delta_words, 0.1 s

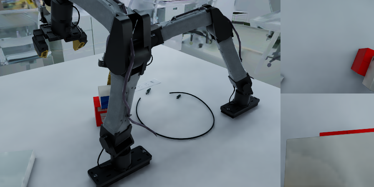R -107 434 831, -60 76 -25, -22 14 97, 94. L -254 263 762, -28 87 40, 79 -2 61, 94. Camera 589, 0 48 88, 100 0 0

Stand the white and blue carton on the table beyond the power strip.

R right 3 down 10 away 2 cw 1 tipright 2 L right 0
